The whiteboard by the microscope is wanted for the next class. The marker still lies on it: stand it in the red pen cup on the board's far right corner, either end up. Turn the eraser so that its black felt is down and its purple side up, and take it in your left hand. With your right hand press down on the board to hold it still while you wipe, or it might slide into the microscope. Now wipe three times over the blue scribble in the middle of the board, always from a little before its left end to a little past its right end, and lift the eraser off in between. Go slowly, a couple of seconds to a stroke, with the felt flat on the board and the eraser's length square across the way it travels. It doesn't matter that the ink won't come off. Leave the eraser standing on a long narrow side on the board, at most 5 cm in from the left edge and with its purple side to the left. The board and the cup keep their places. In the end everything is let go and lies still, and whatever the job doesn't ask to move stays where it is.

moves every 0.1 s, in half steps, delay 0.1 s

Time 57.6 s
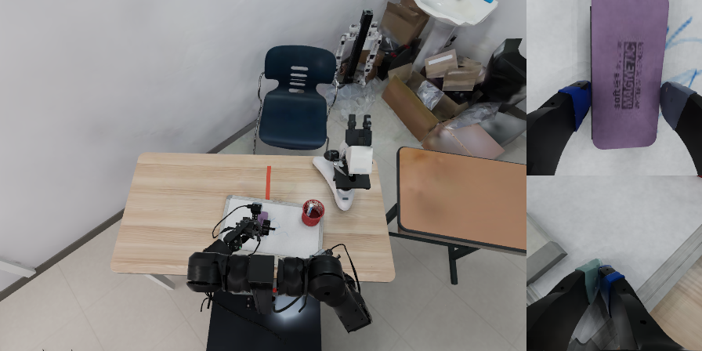C561 R550826333452558566580499560000e570750267 L500823366524589538596483478050e454762307

R501510486494500496500 L545510476494506500490e536508494
R501512484494498496500 L545512474492506498490
R501512486494498498500 L541512474494506502490
R501514486494500498500 L543512474494508502490
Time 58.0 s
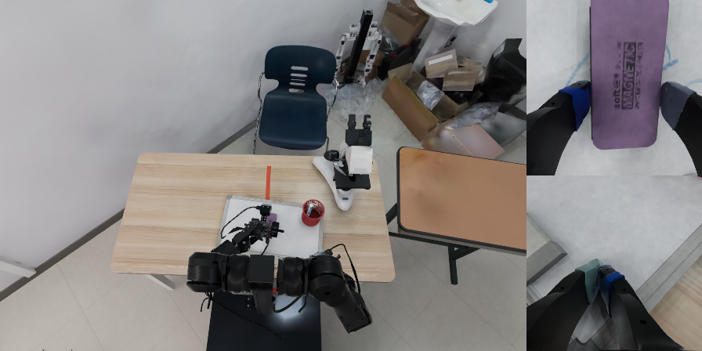C561 R550826333452558566580499559000e570750267 L509823364525589538595483475050e460762308

R501514488494500498500 L547510472494508500490
R501514488494498496500 L543510472494508500490
R501512486494498496500 L543510474494508500490
R501512486494498496500 L543508474494508500490
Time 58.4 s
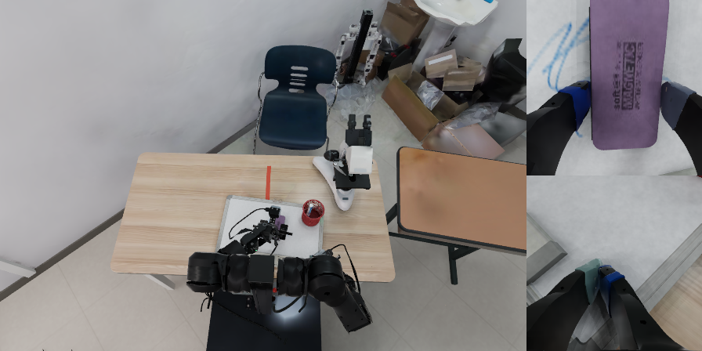C561 R550826333452558566581499559000e570750267 L518823362528589536594482472050e466762308

R501512486494498496500 L543510474494508500490
R503510488494498496500 L541510476494510500490
R503510486494498496500 L539510476494510498490
R501510486494498496500 L539510474496510498490
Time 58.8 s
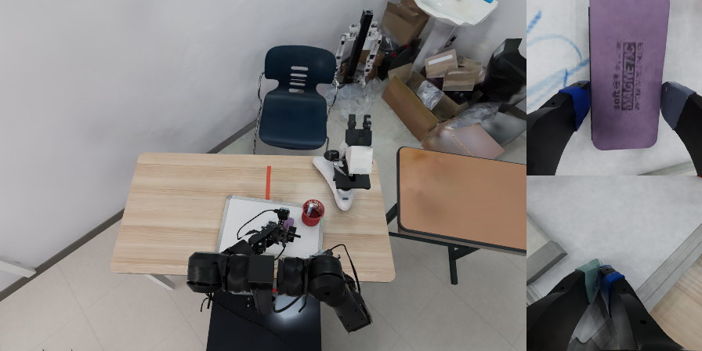C561 R550826333452558566581499559000e570750267 L527823359531589533592480467050e471761310

R501510486494500496500 L537508474496510498490
R501510486494500496500 L535508474494510498490
R501510486494498498500 L521510483496506502490
R501512488494498498500 L510514490498506504490
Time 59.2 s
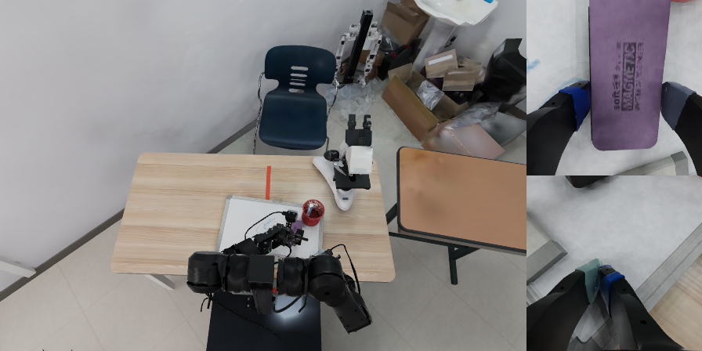C561 R550826333452558566581499559000e570750267 L535823356535588531590476464049e473760313

R501512488494498498500 L498492492498504504490
R501512488494498496500 L486468495
R501510488494498496500 L490456500
R501510488494498496500 L490462508
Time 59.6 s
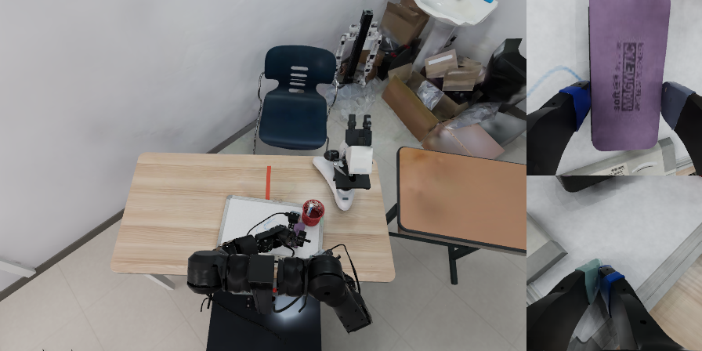C561 R550826333452558566581499559000e570750267 L536819354535590527590476463049e472758317

R501510488494498496500 L494480506
R501510488494500498500 L494498504e500504492
R501510488 L494508502e502504490
R501508488494498496500 L498510498
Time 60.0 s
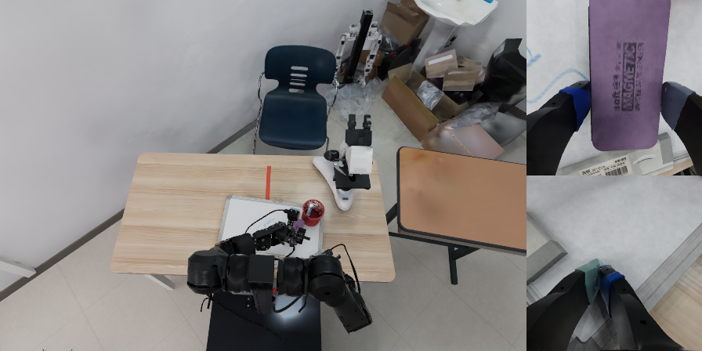C561 R550826333452558566580499559000e570750267 L534816355535589529590477462049e470758317

R503510488494498496500 L500500500
R501510488 L500500500
R501510488
R501510488
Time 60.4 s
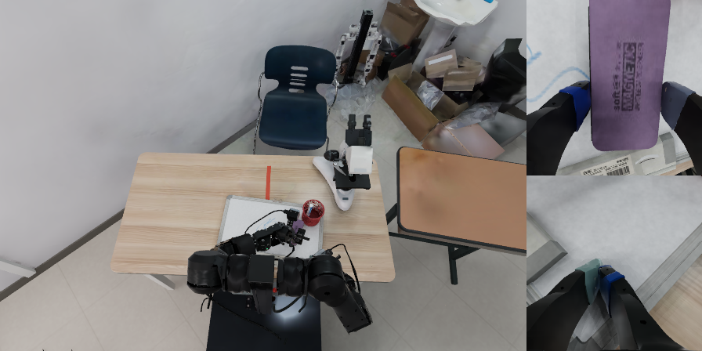C561 R550826333452559565580499559000e570750267 L534817355534590528590478462049e470758317

R501510488
R501510486
R501510488
R499510488
R501510488
R501510488
R501512488
R501512488
R501512488 L484498505500498502490
R501512488 L470500507500496504490
R501512488 L447502512500492506490
R501512488 L431504517500490508490
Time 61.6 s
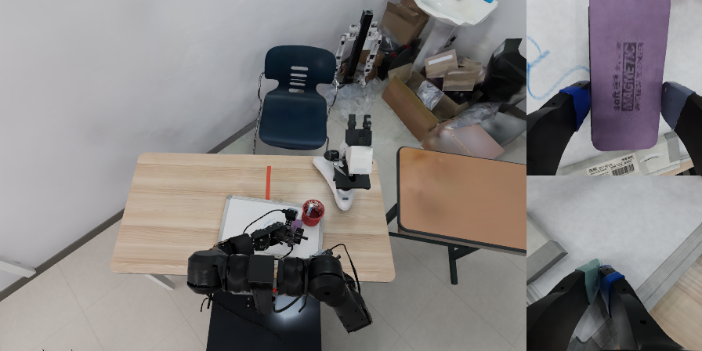C561 R550826333452558565580500559000e570750267 L530817356532590529591479464049e467759317

R501512488 L437502515502492508490e465508484
R501510488 L439502513500492506490e469510477
R501510488 L436504509498490504490
R501510488 L439504513500492506490
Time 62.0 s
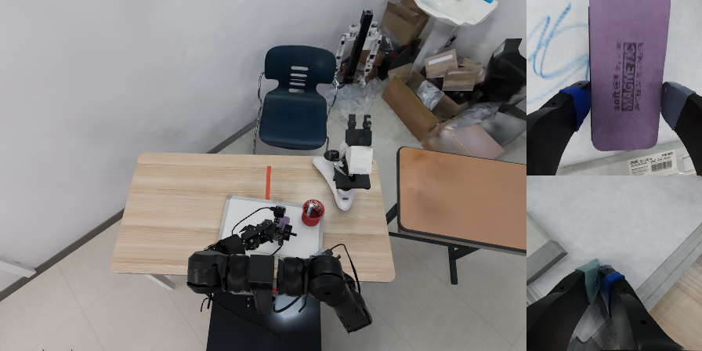C561 R550826333452558565580500559000e570750267 L516817360526591532594484470049e459760315

R501510488 L440506511500494504490
R501510488 L437506513500494502490
R501510488 L432510511500492504490e471506471
R501510488 L435510513500492502490e476506467
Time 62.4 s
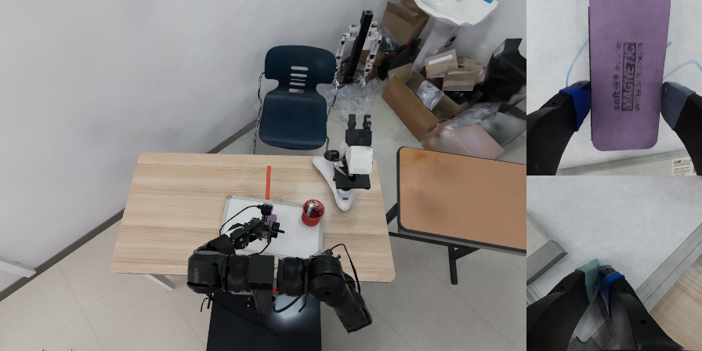C561 R550826333452558565580500559000e570750267 L503819363521591535596488475049e451759312

R501510486 L432514507498492498490
R501508488 L432512511498494500490
R501510488 L440514511500494502490
R501510488 L450516510
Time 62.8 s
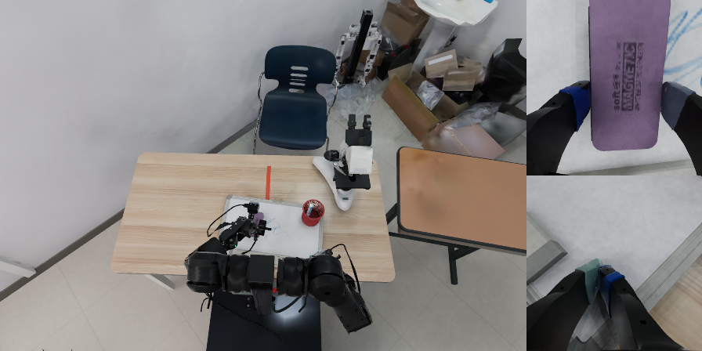C561 R550826333452559565580499559000e570750267 L491820366520591535597487478049e447759308

R501510488 L466522502
R501510488 L482524499e507506488
R501510488 L500520496e516510489
R499510488 L508520494
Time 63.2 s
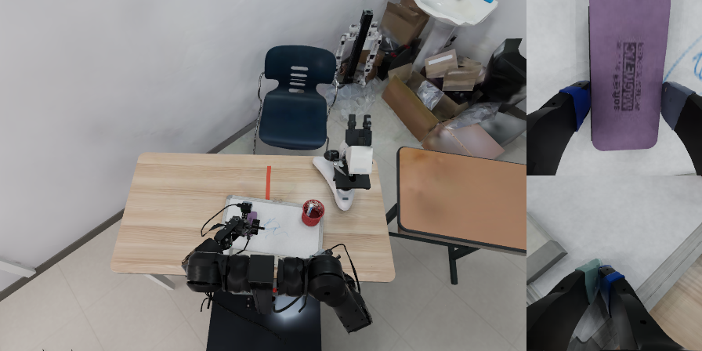C561 R550826333452559565580499559000e570750267 L486824367519591536597488479049e446759307

R499510488 L520514489
R501510488 L527508483
R501512488 L541508478494504500490
R501512488 L551508476492506498490
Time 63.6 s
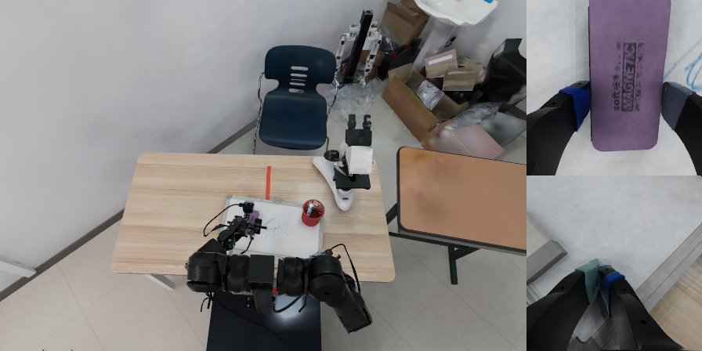C561 R550826333452559565580499559000e570750267 L490824368518591538597489480049e449761307

R501512488 L551508476494506498490
R501512488 L545512476494504500490
R501512488 L545510478494506500490
R501512488 L551510474494508498490
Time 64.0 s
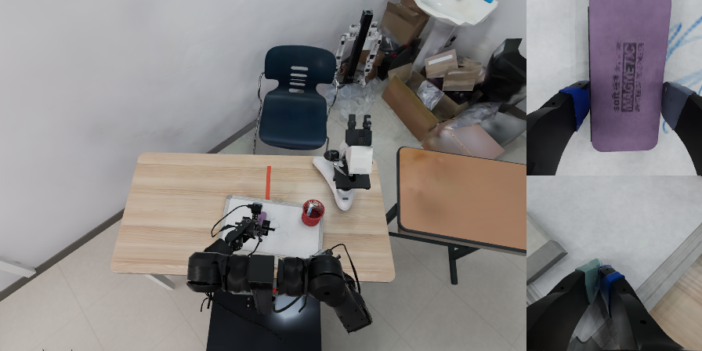C561 R550826333452559565580500559000e570750267 L498824366519591538597489477050e454762308

R501512488 L551510472494506498490e536508492
R501512488 L549512472492506500490e538506492
R501512488 L549510470492506498490
R501510488 L545510472492506500490
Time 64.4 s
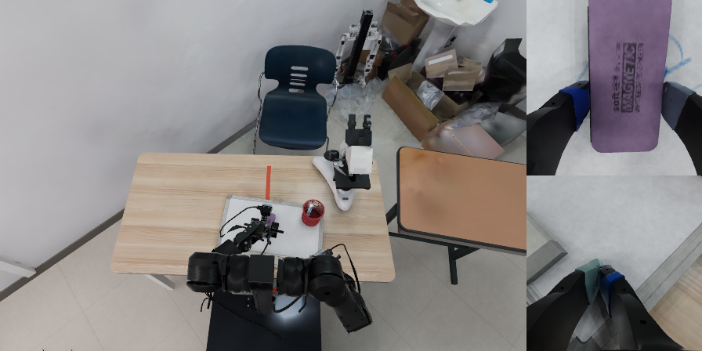C561 R550826333452559565580500559000e570750267 L508824364521590537596488474049e461762308

R501510488 L545508472492508500490
R501510488 L545508470492508500490
R501510488 L543506472494508498490
R501510488 L545508474494508498490
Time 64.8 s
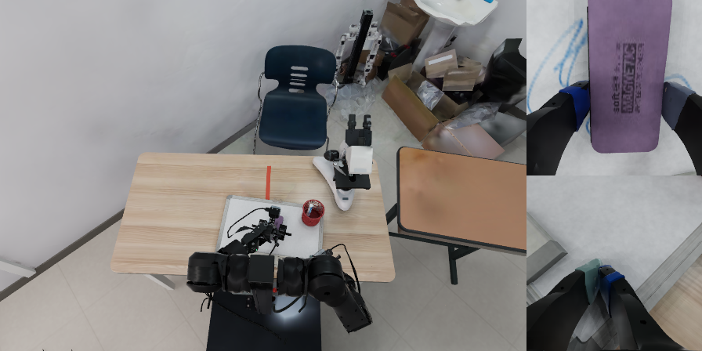C561 R550826333452559565580500559000e570750267 L516824361523591535595487470049e466762309

R501510488 L547510476494510498490
R501510488 L547510474494510498490
R501510488 L545506470494510496490
R501510486 L545502470492510496490
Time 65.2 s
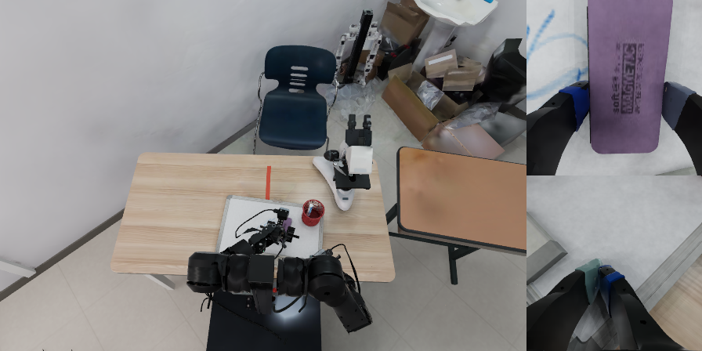C561 R550826333452559565580500559000e570750267 L525824359527590533593485465049e471761310

R501510488 L541502472494510498490
R501510488 L539502476494510498490
R501510488 L525506487498506500490
R501510488 L514510491498506502490
